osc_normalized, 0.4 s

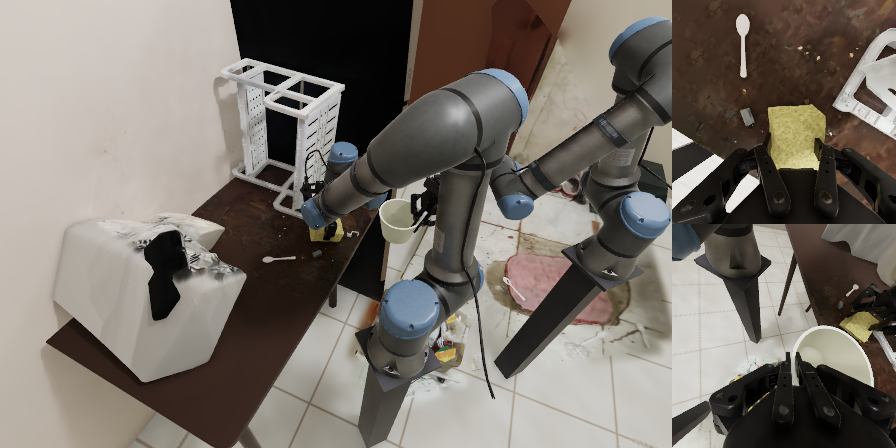R 279 153 100, -9 56 -82, 87 45 21, 9. L 430 380 29, 5 17 -98, 96 -29 0, 61. Camera -300 661 905, 62 -27 -73, -39 -92 1

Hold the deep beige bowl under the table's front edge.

[0.013, 0.056, -0.194, 0.009, 0.006, 0.005, 1.00, 0.000, 0.000, 0.000, 0.000, 0.000, 0.000, 0.50]
